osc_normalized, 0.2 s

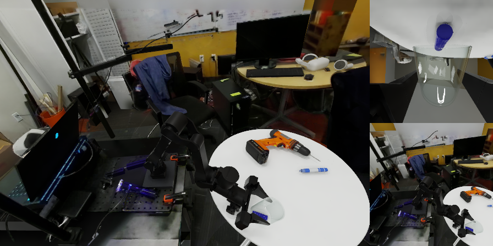R 426 -190 64, 86 -38 -35, 40 92 -3, 76. Camera 259 -464 706, -15 77 -62, 98 5 -16

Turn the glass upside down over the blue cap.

[-0.013, 0.006, -0.004, 0.000, 0.000, 0.000, -0.72]
